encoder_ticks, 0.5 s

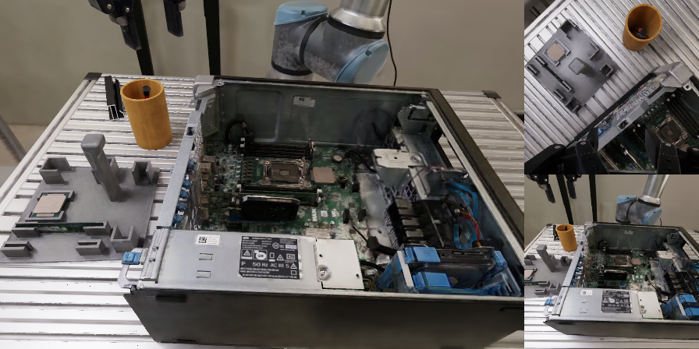R joints 40 -98 101 -91 -89 -95, 374 -234 312, 0 0 -100, -70 71 0, 54. Camera 762 -125 470, -69 6 -72, 3 100 5
2499,930,3195,1007,1036,962,54

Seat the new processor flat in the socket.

2752,878,3472,777,1040,901,54
